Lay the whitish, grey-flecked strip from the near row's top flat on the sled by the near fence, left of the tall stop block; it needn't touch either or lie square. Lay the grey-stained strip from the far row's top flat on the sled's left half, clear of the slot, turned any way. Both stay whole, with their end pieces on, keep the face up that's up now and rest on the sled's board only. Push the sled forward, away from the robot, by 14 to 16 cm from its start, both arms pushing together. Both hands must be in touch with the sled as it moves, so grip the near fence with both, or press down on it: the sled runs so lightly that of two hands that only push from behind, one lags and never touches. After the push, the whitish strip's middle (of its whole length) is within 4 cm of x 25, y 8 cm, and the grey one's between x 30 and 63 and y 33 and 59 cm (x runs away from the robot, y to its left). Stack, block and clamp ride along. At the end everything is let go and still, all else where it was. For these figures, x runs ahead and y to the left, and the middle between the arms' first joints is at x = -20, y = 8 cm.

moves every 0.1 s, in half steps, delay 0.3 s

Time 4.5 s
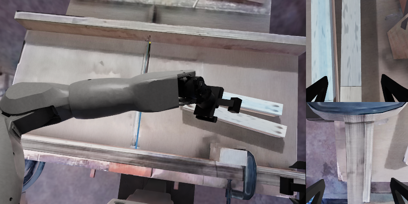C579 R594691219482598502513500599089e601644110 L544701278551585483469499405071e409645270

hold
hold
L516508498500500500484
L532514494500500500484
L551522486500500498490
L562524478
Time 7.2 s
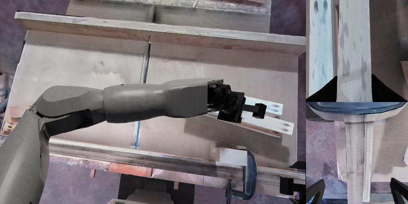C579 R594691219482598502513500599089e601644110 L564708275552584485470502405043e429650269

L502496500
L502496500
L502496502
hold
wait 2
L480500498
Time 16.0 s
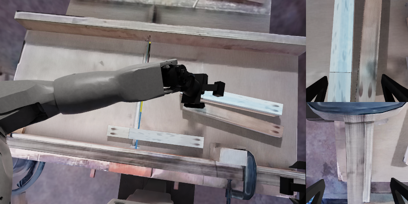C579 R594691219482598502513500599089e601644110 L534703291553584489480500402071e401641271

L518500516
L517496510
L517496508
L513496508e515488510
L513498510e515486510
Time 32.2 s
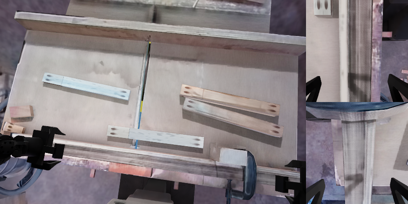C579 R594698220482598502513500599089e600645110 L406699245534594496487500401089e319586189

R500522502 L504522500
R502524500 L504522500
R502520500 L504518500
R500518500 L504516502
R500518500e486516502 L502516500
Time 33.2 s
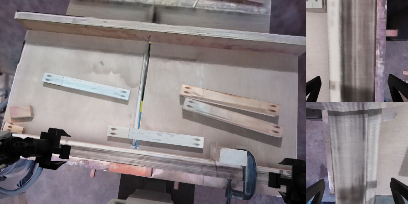C579 R594709221483598503513500599089e597650111 L406709245534594496487500401089e320592193

R500502500500502500472 L504502498498500500471
R500502500500502500474 L502500496498500500474
R498502500500500500474 L502500496498500500474
R498502500500500500474 L502502498498500500474
hold
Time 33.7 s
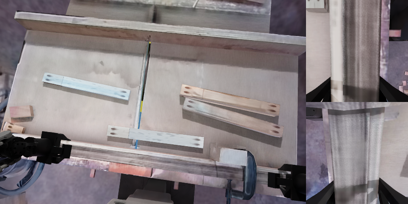C579 R594709220483599502512500599054e596650111 L407710245534594497487502401054e320593193

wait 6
R501502506 L502500504
R501502512 L503500508
R503500524 L504500520
R502502532 L506500530
R504500546 L507500543
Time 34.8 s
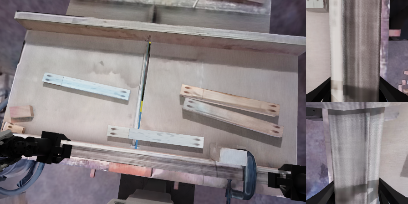C579 R594709220483599502513500599054e597650112 L407710246534594496487501401054e320594194

R507500554 L508500551
R508500564 L509500559
R508502568e554486564 L510500565
R509500571e563476567 L510500569
R509500573 L510500569
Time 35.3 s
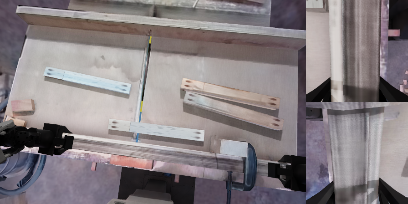C579 R595709228483599501513501599054e601653120 L408710253534594496487500401054e321598198

R511500573 L510500569
R508500569 L510500565
R506500546e536478544 L507500541
R505500540e537470538 L507500537
R505500538 L504502536
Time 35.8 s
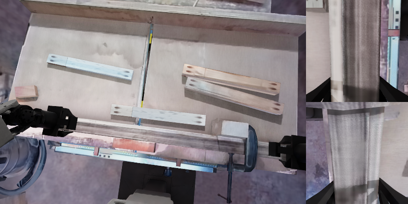C579 R597709244483599501513501599054e611651134 L410710269534594496487500401054e323605205

R505500540 L507500537
R504500530 L505500526
R503500524e519482520 L505500522
R503500526e521478522 L503500522
R503502526 L505500524
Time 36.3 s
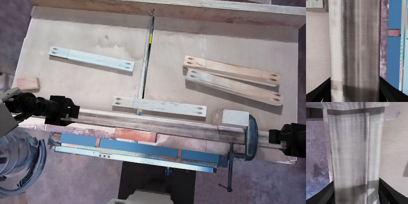C579 R598709252483599500513502599054e616648144 L411710277534594495487500401054e325609210

R503500524 L505500522
R500502518 L504500516
R500502518e512488515 L502500516
R502502520e514486516 L502500518
R500502520 L504500518
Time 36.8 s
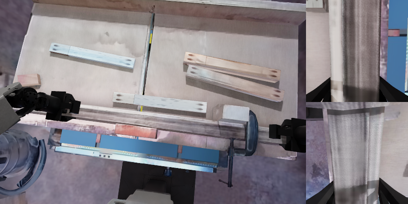C579 R599709256483599500513502599054e619646148 L411710281534594495487500401054e326611212

R502502514 L501500512
R499502510 L501500508
R499502506 L500500504
R499502508 L502500504
R499502506 L500500504
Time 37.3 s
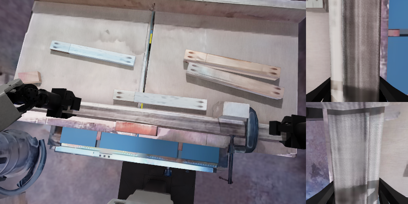C579 R599709258483599500513502599054e621645151 L412710283534594495487500401054e327612213

R499502506 L500500504
R499502506
R499502506
R499502506
R499502506
R499502506
R499502506504500500528 L500500502502500500528
R499502506504500500528 L500500502500500500528
R498502504502500502524 L500500502500500500524
R500502496498500500505 L500496500500500500506
L498496502
L496498500
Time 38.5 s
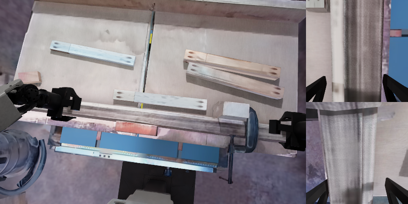C579 R599710260483599503513499599078e621645151 L412710283534594496487501401077e327612213

hold
R500484500 L500484500
R500470500 L500470500
R500446500 L498444500
R502424502 L495424507
R502424502e533444504 L495422509
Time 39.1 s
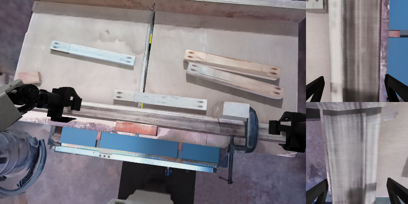C579 R599709259483599502513500599080e621644151 L412709283534594495487500401080e326612213

R502434498e535440504 L495430505
R505464495 L496460500
R504488498 L496484500
R496504497
R496504497
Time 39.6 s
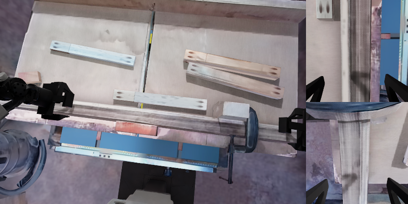C579 R600693259483599503513500599080e626636151 L412694283534594496487501401080e325606211

hold
hold
hold
hold
hold
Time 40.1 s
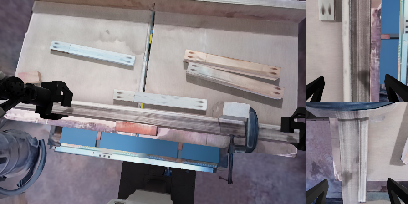C579 R600692259484599503513500599080e627634151 L412692283534594496487501401080e324605210

hold
hold
hold
hold
hold
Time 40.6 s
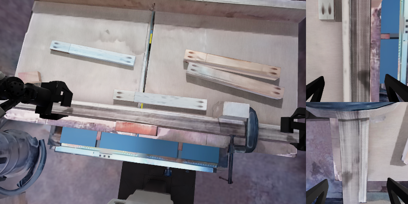C579 R600692259484599502513500599080e627634151 L412692283534594496487501401080e324605210

hold
hold
hold
hold
hold
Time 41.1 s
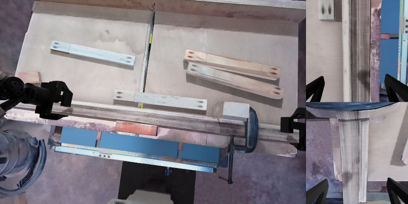C579 R600692259484599502513500599080e627634151 L412692283534594496487501401080e324605210

done
